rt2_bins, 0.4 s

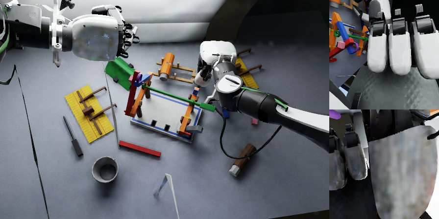R 576 -83 31, 14 47 -87, -95 30 1, 11, tips 23 91 78, 27 57 83, 23 74 8, 40 72 -2, 58 70 -13. L 604 139 239, 54 -16 -83, -26 -97 1, 91, tips 30 -133 70, 34 -18 82, 15 -76 6, 30 -74 -6, 46 -72 -18. Camera 166 40 744, 40 -2 -92, -6 -100 0

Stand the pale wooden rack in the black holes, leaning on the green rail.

0 128 128 128 128 128 128 255 128 128 128 128 128 128 128 128 128 128 128 128 128 128 128 128 128 128 128 128 128 4 128 128 128 128 128 128 128 128 128 128 128 128 128 128 128
